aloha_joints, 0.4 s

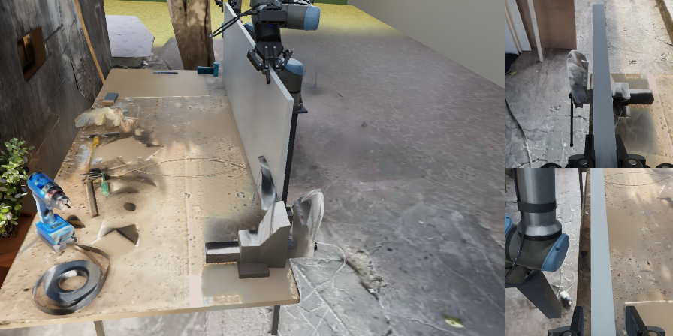R joints -22 -77 -108 -46 103 -14, 272 89 406, 4 67 -74, 100 -6 0, 40. L joints -19 -114 -67 -46 101 -11, 338 1139 419, 4 71 -70, 100 -6 -1, 18. Camera 681 2200 804, -23 -82 -53, -97 24 6
[-0.324, -1.996, -1.164, -0.805, 1.770, -0.188, 0.21, -0.384, -1.352, -1.882, -0.796, 1.795, -0.252, 0.45]

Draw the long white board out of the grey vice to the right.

[-0.324, -1.994, -1.171, -0.787, 1.769, -0.189, 0.00, -0.384, -1.358, -1.873, -0.808, 1.795, -0.252, 0.45]
